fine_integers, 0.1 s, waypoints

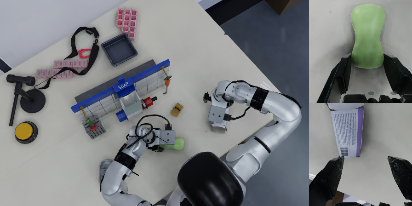R 205 -256 90, 1 -6 -100, 77 64 -3, 67. L 211 -25 17, -32 -38 -87, -76 65 0, 47. Camera 80 115 1139, 23 -17 -96, -59 -81 0
20470,-25616,9024,13197,28155,-739,6713,21080,-2468,1737,11109,-24146,2975,4701

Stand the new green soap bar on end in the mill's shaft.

23983,-23392,9701,17100,28457,2689,5915,21077,-2466,1735,11069,-24154,2900,349
